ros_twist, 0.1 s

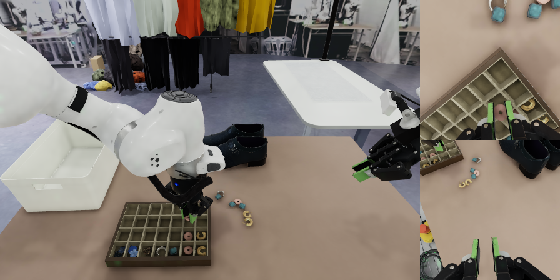R 310 -339 207, 22 53 -82, 92 -38 0, 22. L 314 61 49, -1 0 -100, -51 -86 1, 21. Camera -95 4 577, 82 0 -57, 0 -100 0

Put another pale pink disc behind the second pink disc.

right_twist: {linear: {x: 0.000, y: 0.000, z: 0.000}, angular: {x: 0.00, y: 0.00, z: 0.00}}
right_gripper: {position: 0.022}
left_twist: {linear: {x: 0.005, y: -0.002, z: -0.008}, angular: {x: -0.03, y: -0.03, z: 0.03}}
left_gripper: {position: 0.000}
